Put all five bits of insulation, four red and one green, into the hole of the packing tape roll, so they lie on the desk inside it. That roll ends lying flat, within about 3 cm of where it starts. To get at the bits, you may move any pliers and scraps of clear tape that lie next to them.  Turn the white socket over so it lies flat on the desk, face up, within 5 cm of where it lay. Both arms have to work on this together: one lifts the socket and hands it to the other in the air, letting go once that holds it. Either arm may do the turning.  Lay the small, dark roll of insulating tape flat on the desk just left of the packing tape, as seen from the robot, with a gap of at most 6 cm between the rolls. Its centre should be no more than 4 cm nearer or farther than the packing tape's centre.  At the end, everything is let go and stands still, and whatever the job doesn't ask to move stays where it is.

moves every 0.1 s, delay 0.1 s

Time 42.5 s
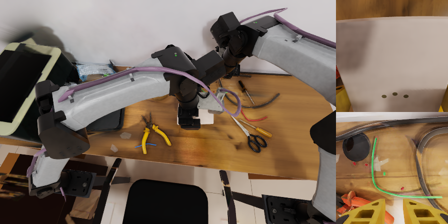C564 R541615340499595530599505488018 L514614299523597503491505401086

R510522490489503495500 L468540489495501525490
R508516493492502496500 L472537489495501519490
R507512494493502497500 L477533491496501515490
R507509494494501498500 L480531491496501512490
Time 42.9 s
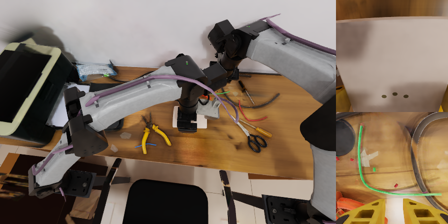C564 R543620338502597523599501486018 L510622299508600502490503401086

R506507495495501498500 L482530491496501511490
R506507495495501498500 L485526491496501509490
R506508494495501497500 L487521492497501508490
R505507495496501498500 L486519492497501508490
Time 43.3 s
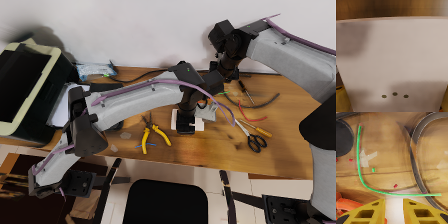C564 R543620338502597522599501485018 L509627299506600502490503401086

R504506496497501498500 L485518491496501509490
R503503498 L484518490496501509490
L484518490496501509490
L483518490496501509490
